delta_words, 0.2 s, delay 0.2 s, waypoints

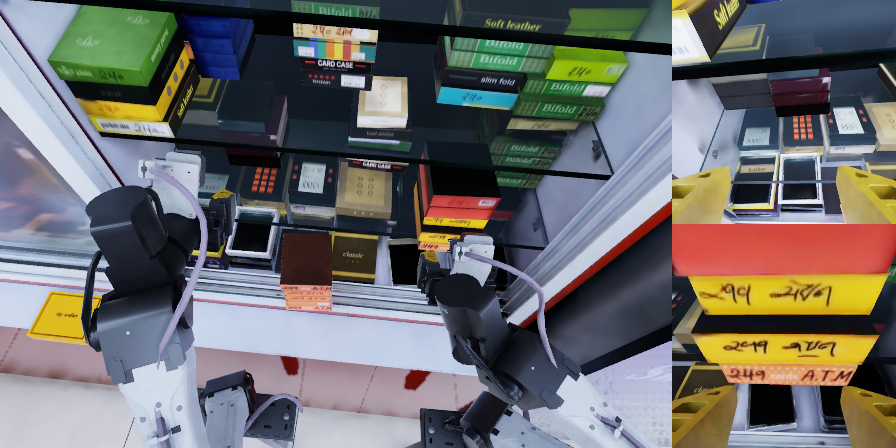R 205 594 316, 9 35 93, 100 -1 -9, 61. L -197 462 351, 3 35 94, 99 10 -7, 60. Camera 871, 1 84 54, 100 -1 0

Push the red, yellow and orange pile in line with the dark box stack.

R right 2 down 8 away 3 cw 1 close 1 L left 1 down 21 away 6 tipnear 5 cw 1 tipright 5 close 1
